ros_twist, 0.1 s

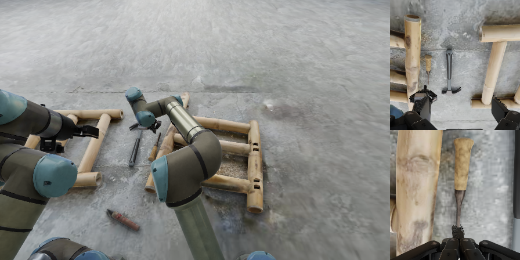R 680 183 109, 14 -12 -98, 7 99 -11, 1. L 381 338 421, 49 1 -87, -2 100 1, 88. Camera -55 -69 935, 67 1 -75, 0 -100 -1

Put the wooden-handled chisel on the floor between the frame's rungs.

right_twist: {linear: {x: -0.018, y: 0.003, z: -0.048}, angular: {x: 0.01, y: -0.02, z: -0.14}}
right_gripper: {position: 0.028}
left_twist: {linear: {x: 0.000, y: 0.000, z: 0.000}, angular: {x: 0.00, y: 0.00, z: 0.00}}
left_gripper: {position: 0.088}
